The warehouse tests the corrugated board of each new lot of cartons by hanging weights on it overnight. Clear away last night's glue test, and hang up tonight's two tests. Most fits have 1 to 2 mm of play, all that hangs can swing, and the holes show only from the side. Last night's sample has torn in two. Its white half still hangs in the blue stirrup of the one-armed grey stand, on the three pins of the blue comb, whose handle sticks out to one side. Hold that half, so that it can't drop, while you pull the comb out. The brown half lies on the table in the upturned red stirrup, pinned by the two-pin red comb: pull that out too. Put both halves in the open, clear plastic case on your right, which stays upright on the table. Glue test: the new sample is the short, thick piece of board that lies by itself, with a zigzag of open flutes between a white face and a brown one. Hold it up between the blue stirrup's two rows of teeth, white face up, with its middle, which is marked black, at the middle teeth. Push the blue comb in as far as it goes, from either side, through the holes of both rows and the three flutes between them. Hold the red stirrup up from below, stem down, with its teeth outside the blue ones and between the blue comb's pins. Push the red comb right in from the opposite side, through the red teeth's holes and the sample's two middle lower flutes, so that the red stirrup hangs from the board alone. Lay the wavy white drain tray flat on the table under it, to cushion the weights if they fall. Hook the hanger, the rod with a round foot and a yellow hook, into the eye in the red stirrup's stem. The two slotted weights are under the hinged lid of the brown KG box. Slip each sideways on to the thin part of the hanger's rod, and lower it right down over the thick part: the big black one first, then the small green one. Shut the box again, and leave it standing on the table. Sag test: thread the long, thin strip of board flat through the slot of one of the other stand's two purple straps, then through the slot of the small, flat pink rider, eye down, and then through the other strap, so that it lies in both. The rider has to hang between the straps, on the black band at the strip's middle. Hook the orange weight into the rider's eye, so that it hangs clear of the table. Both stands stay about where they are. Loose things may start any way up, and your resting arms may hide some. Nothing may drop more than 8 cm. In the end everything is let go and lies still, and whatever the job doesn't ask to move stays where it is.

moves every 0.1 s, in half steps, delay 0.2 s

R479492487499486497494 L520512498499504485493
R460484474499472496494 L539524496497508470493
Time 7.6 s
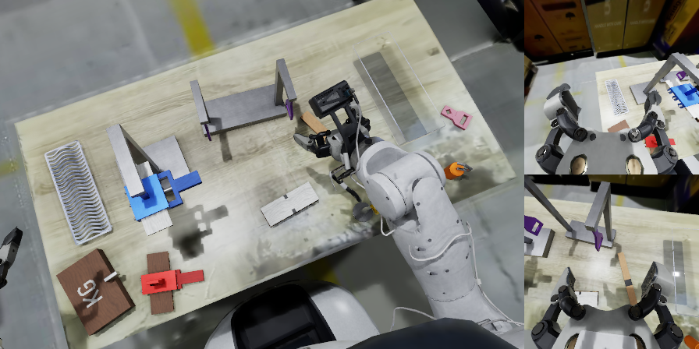C575 R525684330457558569586502552121e588679225 L388646269485527595599501516120e448675168

R451472469500466494490 L542532493497508465489
R450470467500466494493 L541530490497508465493
R446466465502468494490 L537530489495508463490e492494466
R445468463502468494494 L533528488495508465493e485492457
R465478478501480496500e519488540 L520522492495506482495
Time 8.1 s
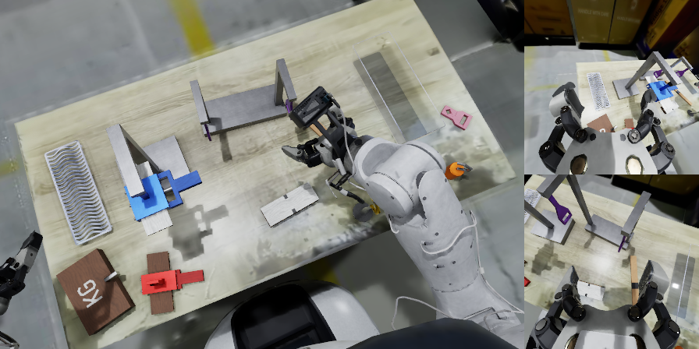C575 R513679322443562554568499573108e589678232 L399652268501531595595470508106e449675165

R467480479501480496493e524484544 L521518494496506480492
R454480466502472494493 L532518494495508469493e485490468
R464484475501480496500 L519516494496504480500e480488460
R463490479501480496493e510482545 L521522494496506480492
R451492471500472494493e512476561 L535522495495510469493
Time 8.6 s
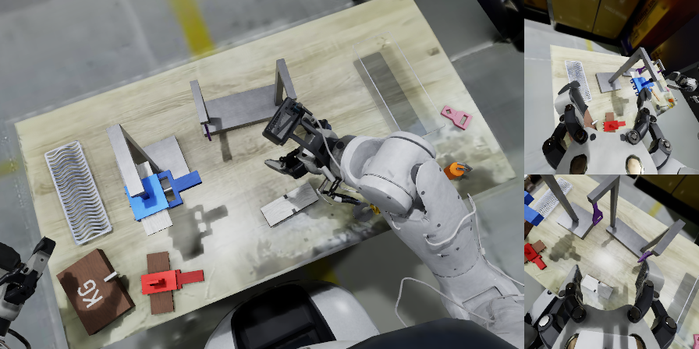C575 R503674315435563543553497585099e591675241 L404656266513532594588452504095e446673159

R444492471502466492489 L541528497495510465488e492492474
R445492474503466491493 L544528500495508463492e492490468
R452492480501468490490e491466571 L546534496493510464488
R451488484499468491493e493458578 L548530495495510465492
R460482493501468490490 L549530491495510465488e504492474
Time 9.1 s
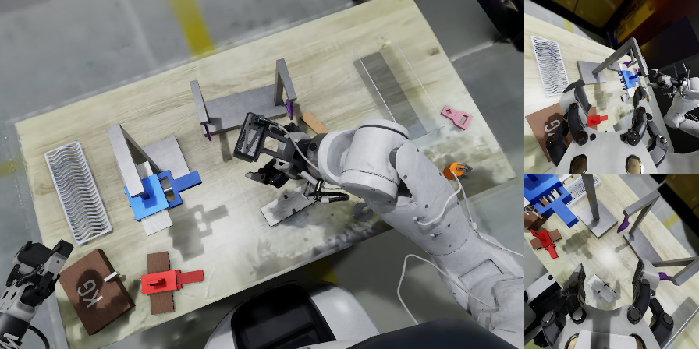C575 R488672306429567522525495597085e589670256 L415662265531529591569427500078e445671152

R461476489501468492493 L551530487495512463492e499488466
R461470489501468492490e476450568 L548534482495512465489
R462468488499468491493e478440573 L546530481495510465493
R468468494502470488491 L547526486493510464489e504492476
R468470489500470487494 L547522490493510464492e495490475
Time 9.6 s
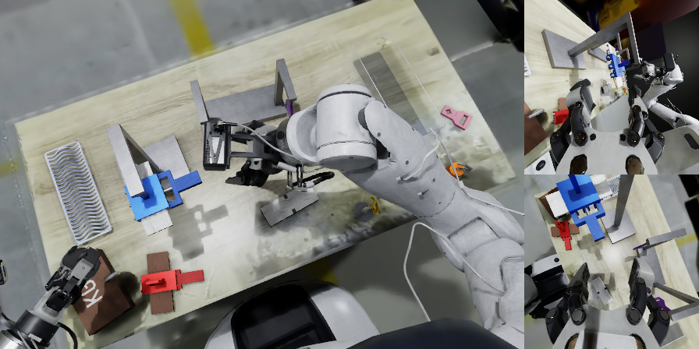C575 R478666302432573500494495600070e583659272 L427669262547518586542409497061e447670148

R463476484499470489490e460442550 L549522497494508467488
R466484489499474491493e470440547 L547518505495506469491
R478492497501482492500 L534510507497504476495e497498495
R482500496500488494492 L527506509497504482491e490496492
R485504493500488494492e491464520 L524508510496504486491
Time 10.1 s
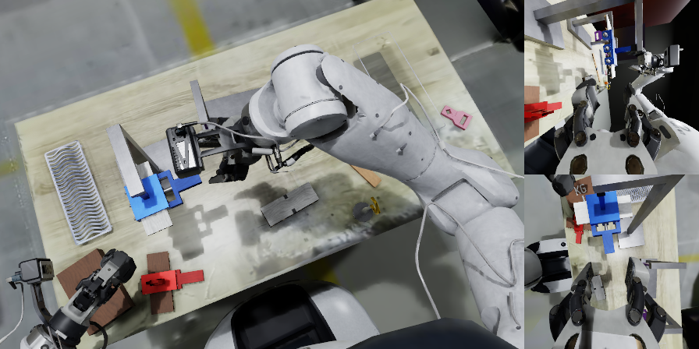C575 R471662298440579484471497596059e575647284 L438672262556506583514401498046e449670146

R487506496500490494495e501458523 L520504511497502489494
R492504504502494494500 L515500511501500492500
R494506500501494496500 L514500509501500492500
R491504497499494497500e499470515 L514500509499502491500e492498498
R491504495499494497500e503462518 L512502508499502491500e488498498
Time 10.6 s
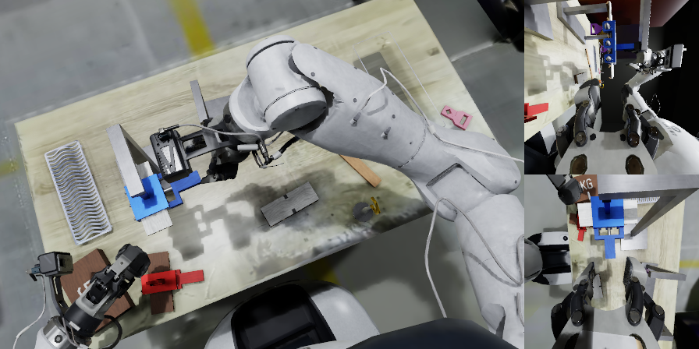C575 R468663297445581479463499593051e572640288 L443673264558503581505400500037e448670146

R497504503501494496500 L512504508498502493500
R497504501 L509502505
L503498503
Re506482506
Re506482506
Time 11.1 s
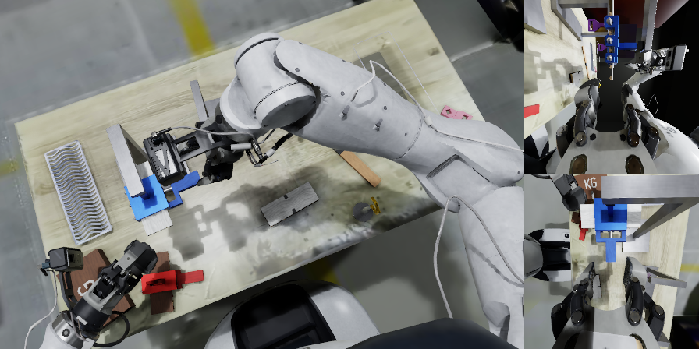C575 R466663296447582476459500591051e571636290 L445674265559501581501400501037e448670146

R503500505
hold
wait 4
L514500521
L526500542503500499500
R491518497e502482507 L527498538
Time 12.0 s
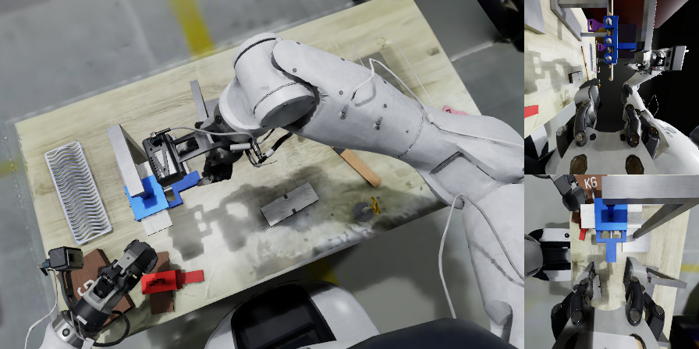C575 R466663296448582476459500591051e572633291 L446674267558501581500400501037e448670147

R480532496498502499500e498482506 L518498527
R484536497 L513500519
R485526495 L510502514
R486522491 L507502511
R492516493 L504502508
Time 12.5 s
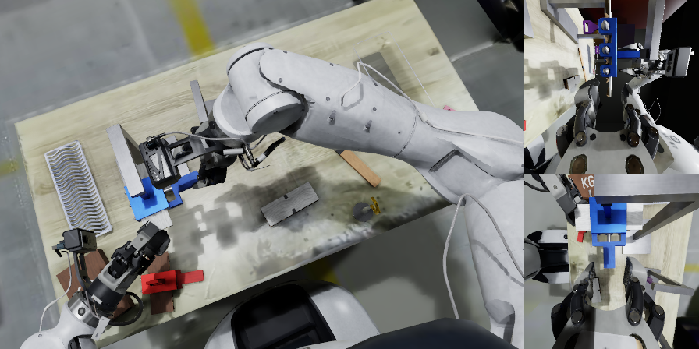C575 R463669296447582476460501592051e571632291 L451673274559499581500400499037e449672152

R492512493e499488504 L504502506
R491512495e499486504 L504502506
R494512498 L504502508
R492514498 L504502508
R491512495 L506502508
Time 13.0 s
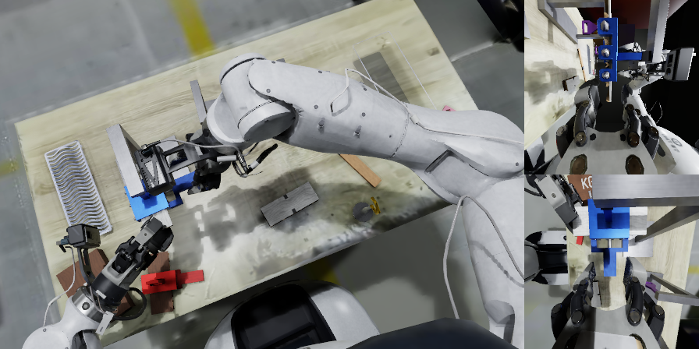C575 R461672295448582476460501592051e570631291 L452673276559499581500400499037e449673153

R494512494 L504502506
R497506497500500500460 L501502503500500500463
R497502495500500500460 L500502500500500500463
R497502495500500500462 L500502500500500500477
R499502497500500500476 L500500500500500500493
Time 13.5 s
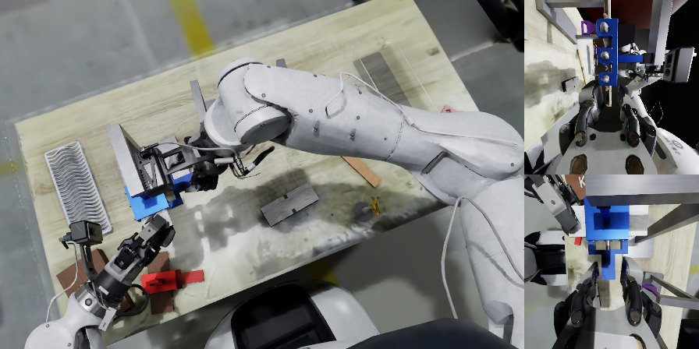C575 R460674294447582476460501592025e569632291 L453673277559499581499400500007e449673154

R499500497500498500476 L500500500500500500494
R499500496500498500476 L500500500500500500493
R499500496
R499500497
hold
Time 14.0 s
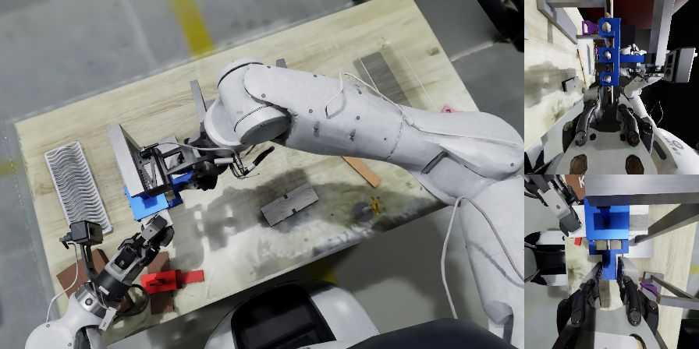C575 R460674294448582476460501592025e570632291 L453673277559499581499400500007e449673154

R499500496
R499500497
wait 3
R499500497
R499500497
hold
hold
R511500504
R523500507
R541500518
R551500525
R553500526
R546500521
R536500518
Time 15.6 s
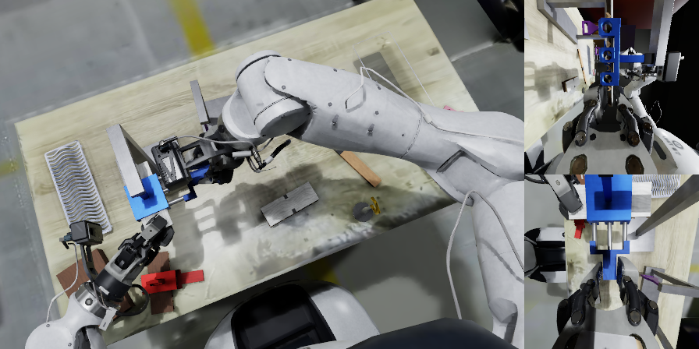C575 R469674298448582476459501591025e576632291 L453673277559499581499400500007e449673154

R522500511
R518500510
R520500511
R520500511
R516500508
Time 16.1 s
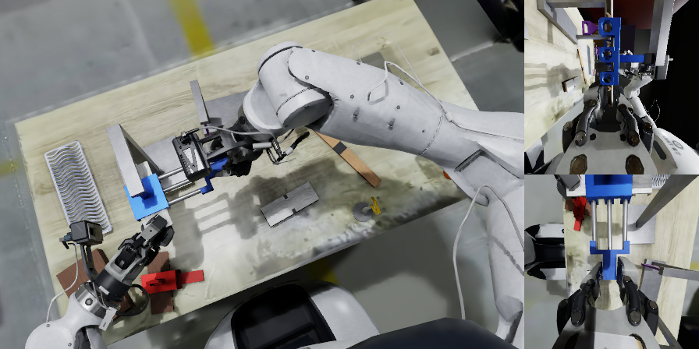C575 R475674301448582476459501591025e582631290 L453673277559499581499400500007e449673154

R515500507
R515498507
R515498507
R511498506
R506498502e508488501
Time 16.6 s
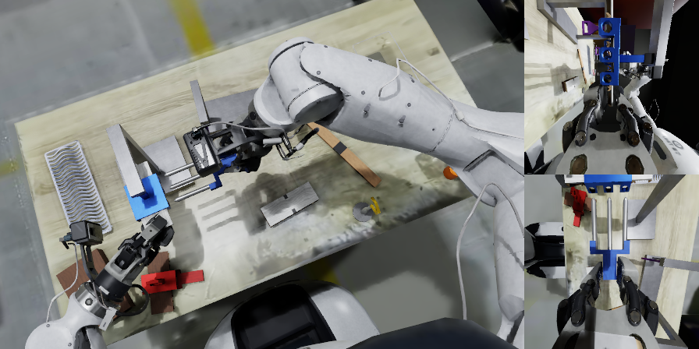C575 R478675302448582476459501591025e584631290 L453673277559499581499400500007e449673154

Re506490502
hold
hold
hold
hold
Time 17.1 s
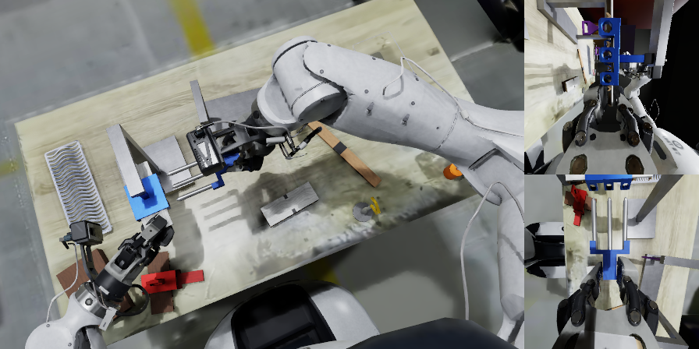C575 R479674303448582476460501591025e586631290 L453673277559499581499400500007e449673154

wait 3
R504530499500502500490
R507560498500504500490
R510572495
R508572490497504497490
R508572490
R508570490
R506570487498504499490
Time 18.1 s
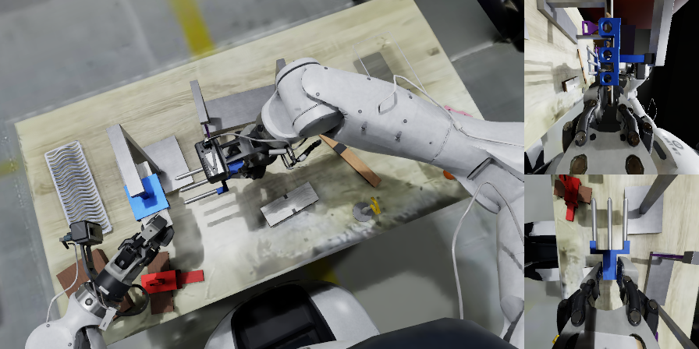C575 R480690302447582478462501593025e587636287 L453673277559499581499400500007e449673154

R505572485500508500490
R506570483498506499490
R506570483
R503570491501502498490
R502566488
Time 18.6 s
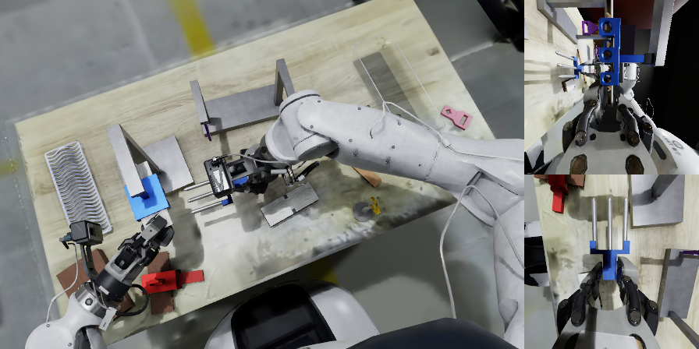C575 R482706300446582480466500594025e588642284 L453673277559499581499400500007e449673154

R501538490
R502532494
R498532499
R501536496
R499530496
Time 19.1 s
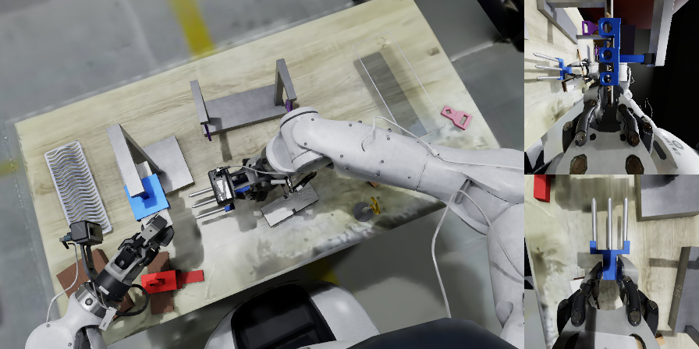C575 R482717299446582481467500594025e587646282 L453673277559499581499400500007e449673154

R499524496
R499518496
R501516498
R501518498
R501520498
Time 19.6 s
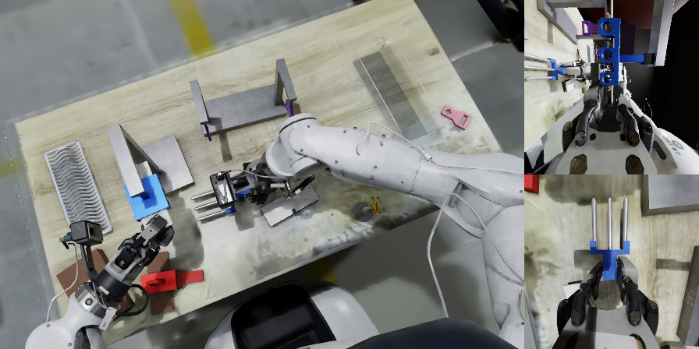C575 R482722298447582481467500594025e586648281 L453673277559499581499400500007e449673154

R499518496
R499510497
R499504497
hold
hold
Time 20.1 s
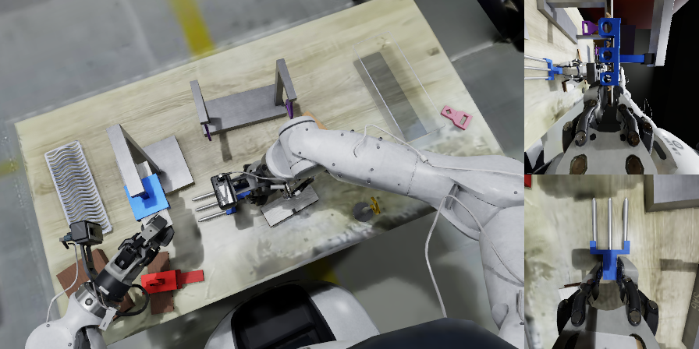C575 R482725298447582481467500594025e585649281 L453673277559499581499400500007e449673154

R499502497498500499520 L500514500
R501502498500500500520 L500530500
R502500501500500500517 L503540497
L506538496497500501494
R517476506 L520536490496498507494
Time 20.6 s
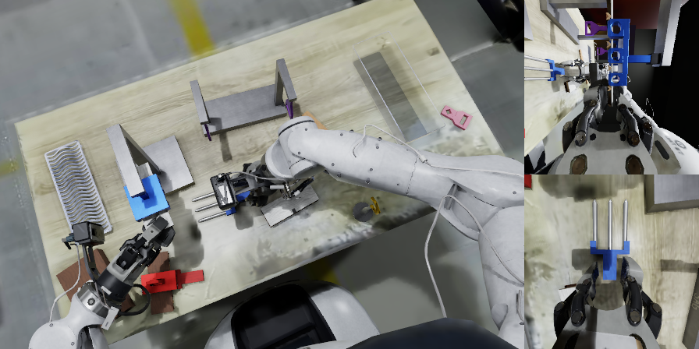C575 R482725298447582481467501594043e586649281 L452678277558499581500400499007e450673154

R534452513 L533532483495496509494
R528456518 L530518485496498505494
R529456516500508500500 L530518487496498507494
R538448512496514501500 L534520486495498509494
R533456515497510501500 L532516485496500505494
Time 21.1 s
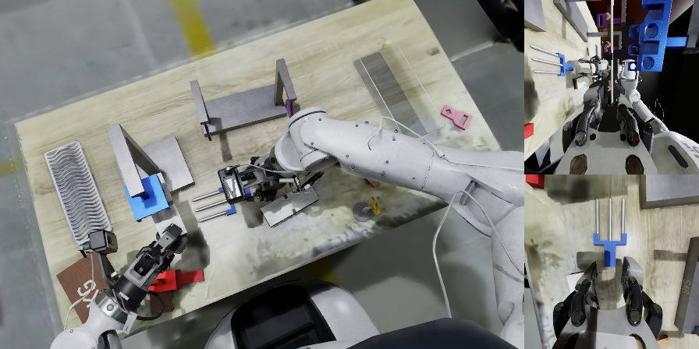C575 R487717299446582480469502595043e592645281 L458685274556506583506400503007e454672150

R537458516496518501505 L540512488497500509494
R544454514489530501505 L551514487498500514494
R553450519487534502506 L563510489500502513494
R553452517487532502500 L564510492502502513494
R551456519485532499505 L565506500504502514494
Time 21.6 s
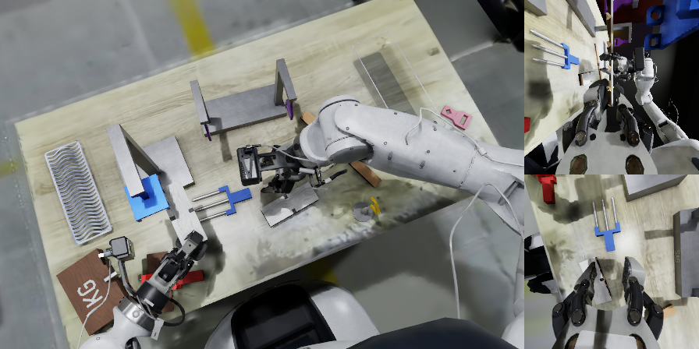C575 R497704304441580486490510599048e604639279 L469689271555514582517402506007e459670145

R546458519485534499500 L565502507504504514494
R538468519485534501505 L563502512504506512494
R532476519487532502500 L561506514504506512494
R526482517487532502505 L560512517504504512494
R518484516486532504500 L559516519504504512494e525506519
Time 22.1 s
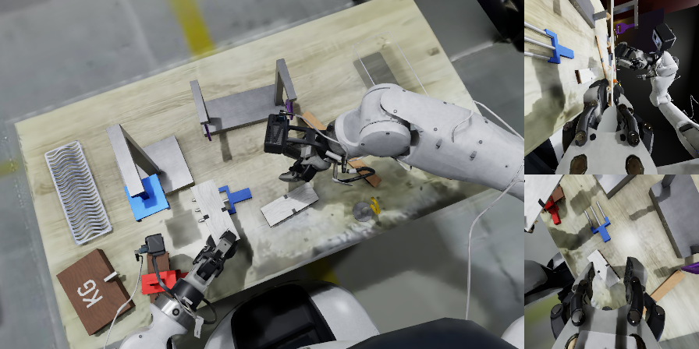C575 R508695309437578494520524595055e615633274 L484691273555519581530405502007e464670145

R516486516486534504505 L558516523504508512494
R516484516487534502500 L556514527504508512494
R520476517485532501505 L554512528504508514494
R522470518485532501500 L556512527504510514494
R527462519485532501505 L552508534506510515494
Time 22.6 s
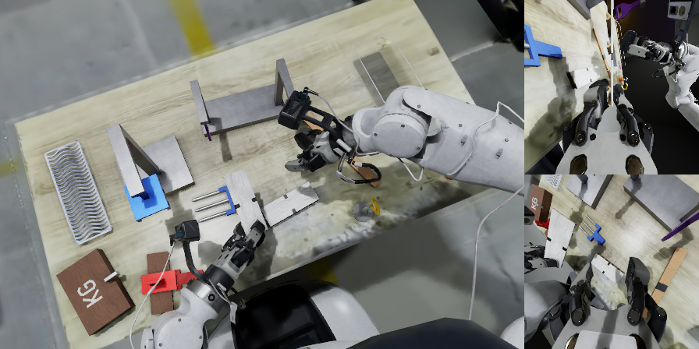C575 R512691313435576503546537581061e620630271 L498695279557523579541409497007e467672151

R529456516485532501500 L551506538506510515494
R530458516485532501505 L548502541508512515494
R527460515487532502500 L547500543508512515494
R517472512489530503505e513494485 L538500544508510515494
R506484506491524503500e508502488 L531502540507508511494
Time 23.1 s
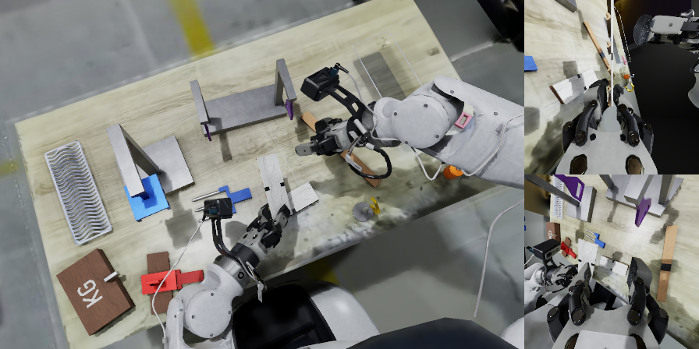C575 R519682317436576511567548556068e624626268 L510697288561527575553416487007e467675161

R504496501491520503500 L523504533506506508494
R502498501495510503500 L515502518503504505494
R500500500497508503500 L512500514503502505494
R500502500497510503500 L512504514503502505494
R500504500496510501500 L512502514501504504494
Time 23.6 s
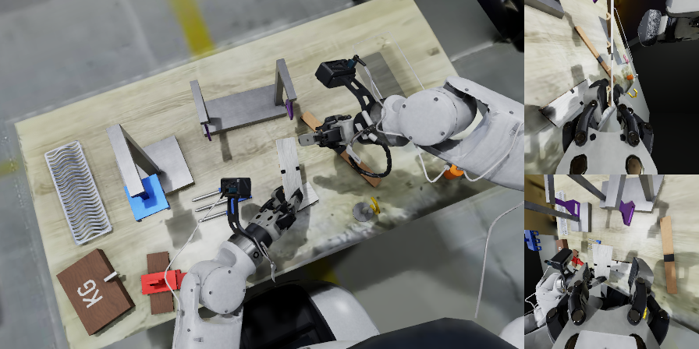C575 R520679318436575517573553542071e626625266 L515698295562529573558421482007e467676170

R498504499497508501500 L510502514501504504494
R496502499497508503500 L508502513
R497502497496508501500 L509504511503502503494
R500502500497508501500 L509502511503502505494
L508500509
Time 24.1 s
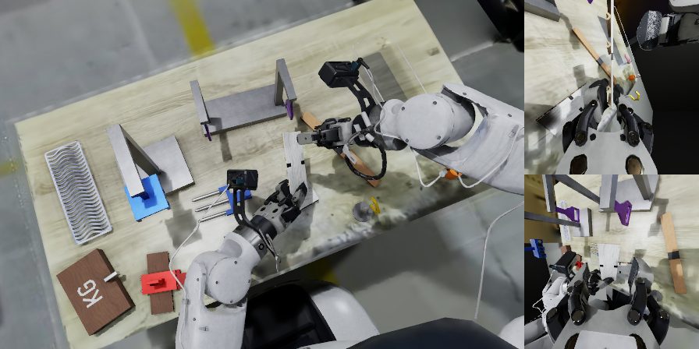C575 R520680319437575520576555534071e627625265 L517698299563529572560423479007e467676174

L504500506
hold
hold
hold
hold
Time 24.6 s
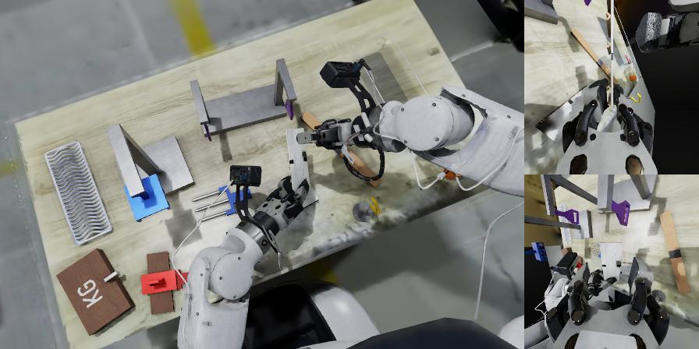C575 R520680319436574521576556533071e626626265 L518698300563530572561424478007e467676176

R488516504
R478528510500502500500
R479530508
R484526505
R485522506
R486520504
R491514503
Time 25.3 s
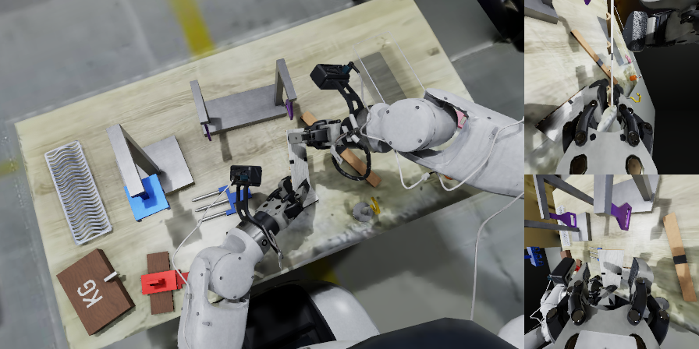C575 R515686320436574521576556532071e623630267 L518698300563530572561424478007e467676176

R492512504
R492514504
R491514503
R491514503
R493510502
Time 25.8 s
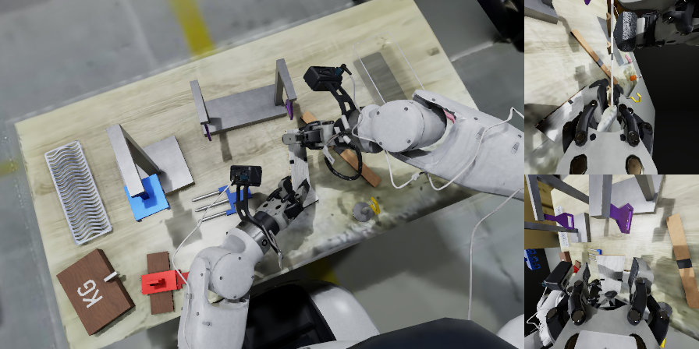C575 R513689321436574521576556532071e621632269 L518698300563530572561424478007e467676176

R497504501501500498460
R500502500501500498460
R498500499500500500460
R498500499500500500460
R498502499500500500460
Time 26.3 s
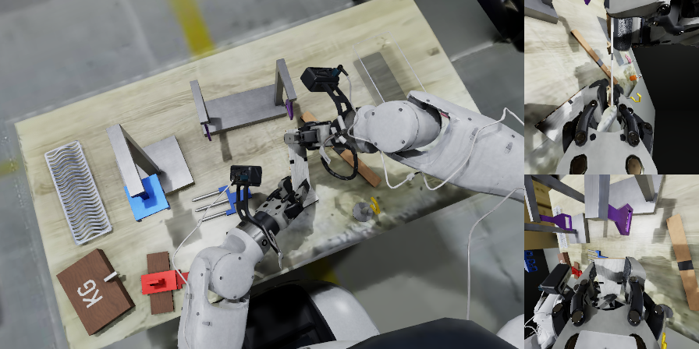C575 R512690322437574522577556532048e620633269 L518698300563530572561424478007e467676176

R498502499500500500460
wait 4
L500498500502500501524
L501498498502500501524
L501500498500500500518
hold
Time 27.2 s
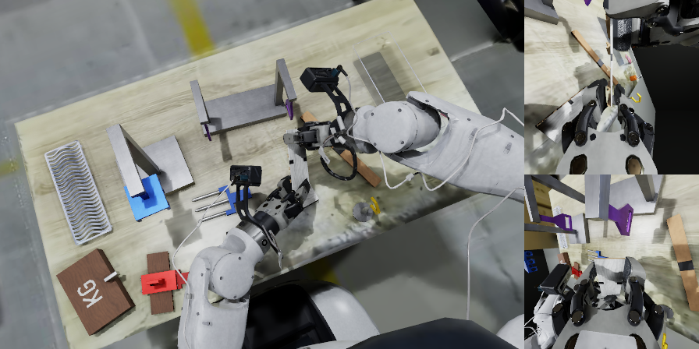C575 R512690322437574522577556532048e620633269 L519698300563530572561424478027e467676175

L487494483
L473488468
L464490461
L463492460
L462494456498500499500
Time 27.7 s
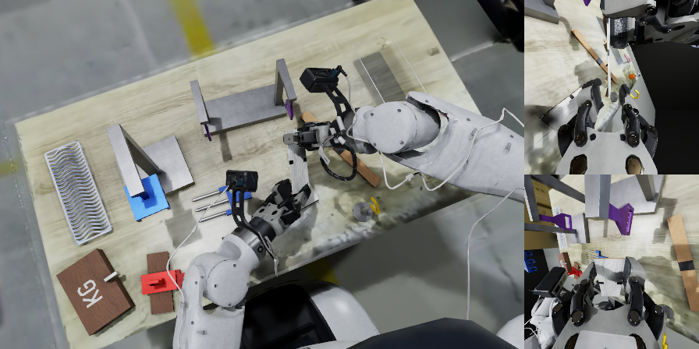C575 R512690322437574522577556532048e620633269 L515696295563530572561424478030e465676171

L461498451496500499500
R528502511499500496490 L466502455496502499500
R556506523499498489490 L471506461496502499500
R573510534501500485490 L471506465496500499500
R547506524501500490490 L482504477
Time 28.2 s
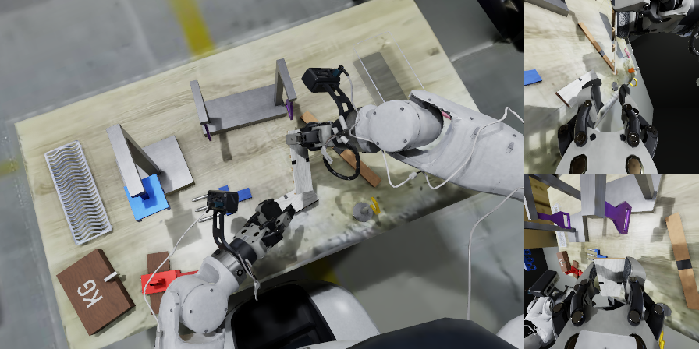C575 R517691323439577520578553533048e621632269 L507696285564531570560423479030e461675161

R544504527499500489490 L483506475496500499500
R552502534501498485490 L479508468497502497500
R564500548502500482490 L473512462494502498500
R541498530501500490490 L481508475
R540500532501500490490 L480504479496502499506
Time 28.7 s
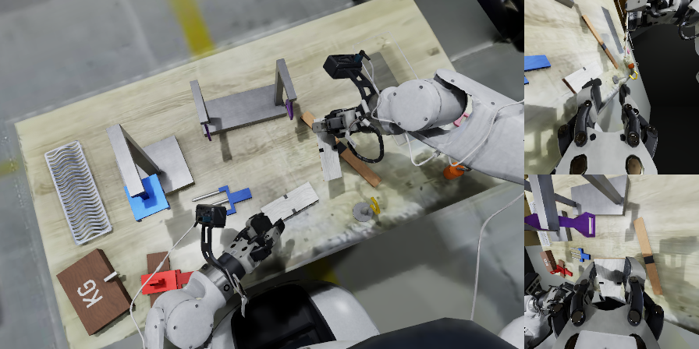C575 R531692331449584520584543534048e623628269 L502697277565532569558421481030e458674155

R551506538501498485490 L475506473494504498506
R560504549501500484490 L466510468494504500500
R536502531499500491490 L478506478
R537502529499500491490 L477504480496502501500
R549506535500498487490 L475504473494502498500
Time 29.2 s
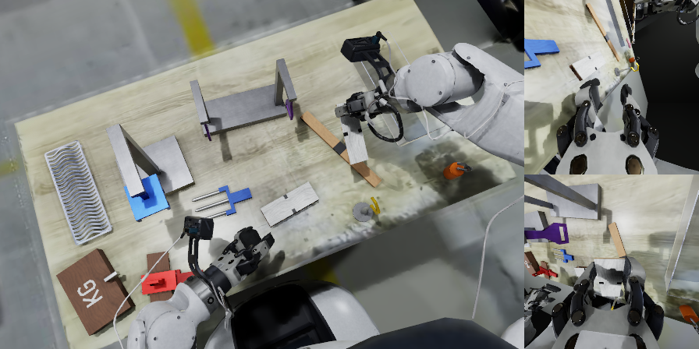C575 R542693340458588520587534535048e622627270 L497699271567534566557420483035e455672151

R562506543501498485490 L466506470494502500500
R539504528499500491490e492510506 L478506478
R537500529499500489490e489510507 L475502481496504501500
R548500535501498485490 L470500477494506500500
R559498545501500484490 L459500476493504502500
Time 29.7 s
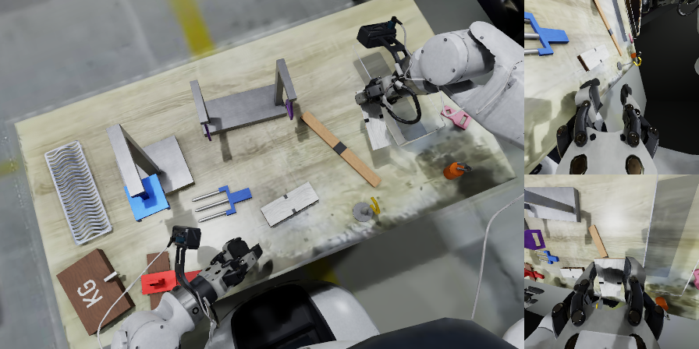C575 R554694347467593518590525537048e620627272 L492699265570536562555418485035e451671147

R537496529501500492490 L473498485
R535502528499500489490 L473500485497502501506
R549510537501498484490 L470500477496504501506
R557512544502498482490 L460500474493504502500
R536508526499498489490 L474500483
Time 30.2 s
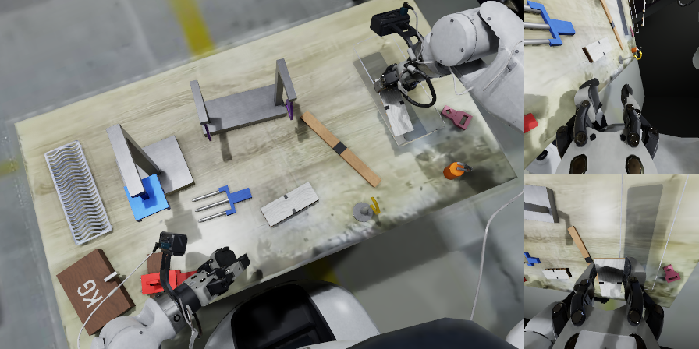C575 R566695356479596519592512538048e616628275 L484699261572539558555418487040e446669145

R527524521501500492490 L471502484495502503500
R534544524504498489490 L465500478494504500500
R541554524502498486490 L459502478493504502500
R524560510501500492490 L459502478493504502500
R506560502 L460500481493504502500
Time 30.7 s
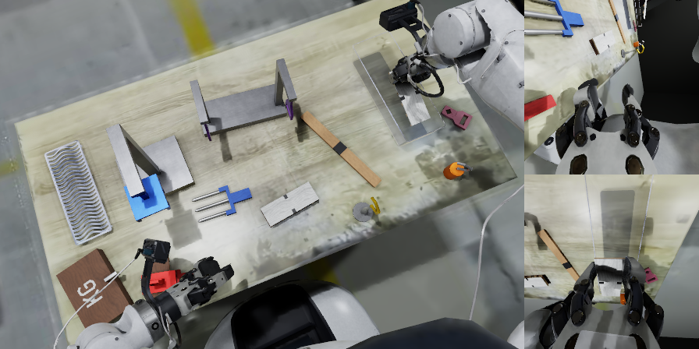C575 R577702363490597520591501541048e612630278 L476699255573542553555417489041e441667144

R501556496 L463500486495502503500
R501544498 L470500488496502501500
R501524498 L482502492
R501518498 L481500494
R500518500 L480498491497502501500e470486496
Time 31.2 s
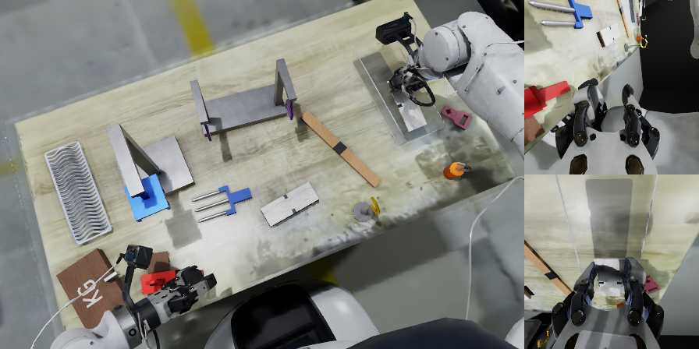C575 R577713363491597520592500540048e609633279 L469699252574545550555417492041e436665143

R500520500 L478500491e463482496
R500518500 L482502492497502503500
R500516500 L485502493
R501516498 L485500493496502501500
R499514497 L483500494
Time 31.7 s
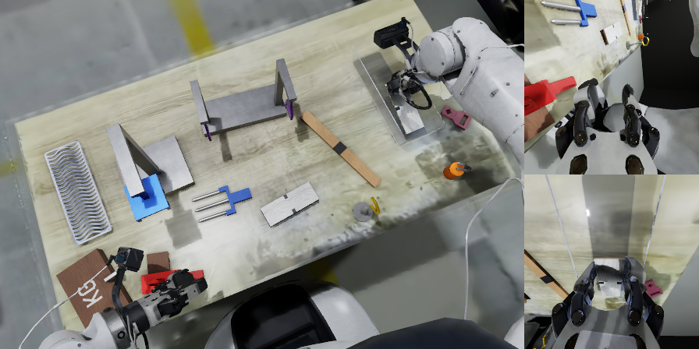C575 R577717364491597520592500540048e607634279 L466699250575546548556417492041e431662142

R500514500 L485500495e473484498
R500508500 L491500497e478486497
R500504500 L497502497
hold
hold
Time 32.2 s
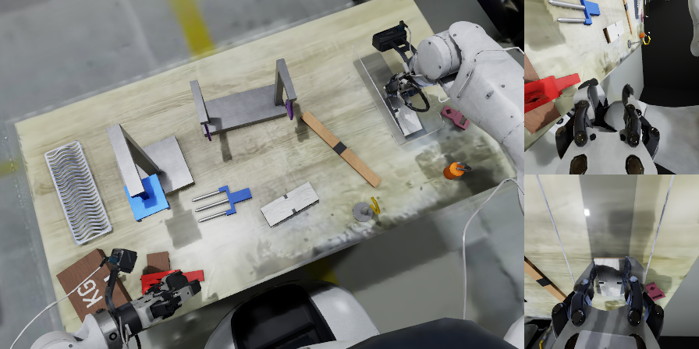C575 R577719364491597520592500540048e607635279 L463699249575547547556418493041e427660142

hold
R500502500501500498514
R500500500501500498512
R498500499500500500510
hold
R498464499
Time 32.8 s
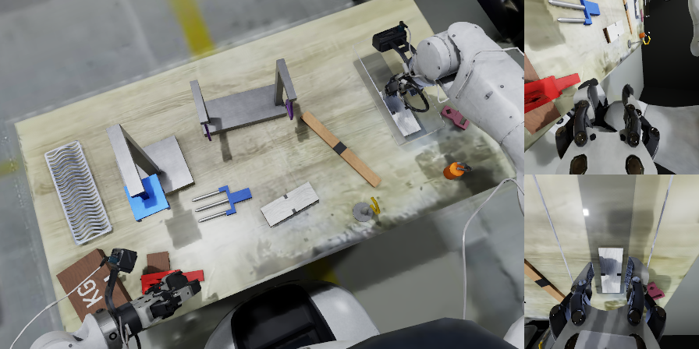C575 R578720364492598520592500540059e607634279 L463699249575547547556418493041e427660142

R498430499
R499408504502498501500
R499406504502494501500
R492424498501480498500
R487442494501468496500
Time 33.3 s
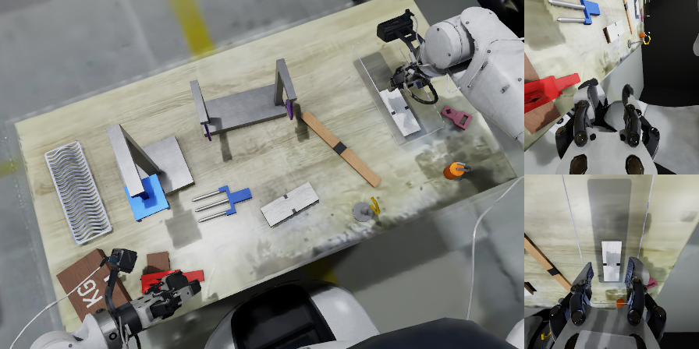C575 R577705363492598519591499542059e611631279 L463699249575547547556418493041e427660142

R479464480502464494500
R472476470502464494500
R462492456497462495505
R458500448497462495505
R455508445497464495505
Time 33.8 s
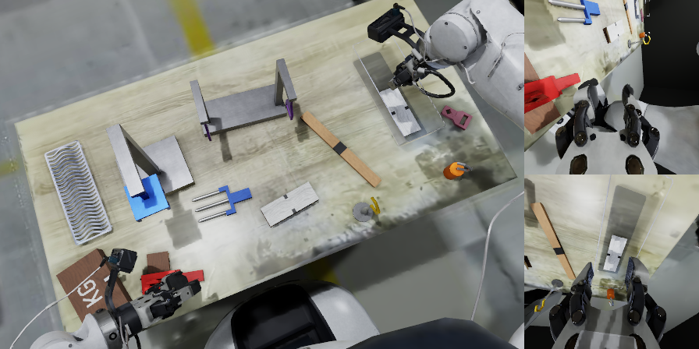C575 R571696357489598517573496568060e614627277 L463699249575547547556418493041e427660142

R456512441497464495500
R473510462499476496500
R475508462499476496500
R467508453497468495500
R458506442497462495500e504488499
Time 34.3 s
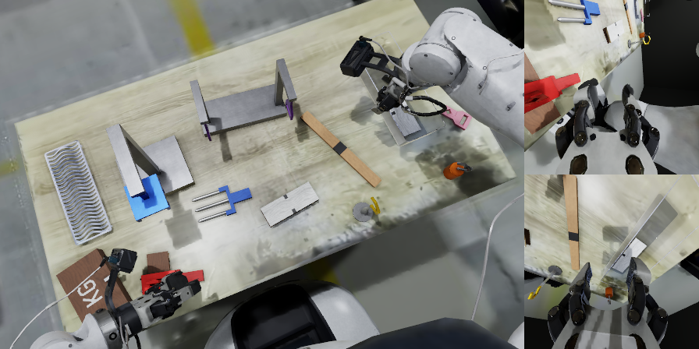C575 R561698346489599513552494585064e616627276 L463699249575547547556418493041e427660142

R458502442500462494500e504486501
R457494444500462494500
R455492443499464496500
R470496463501478498500
R468498462499478497505
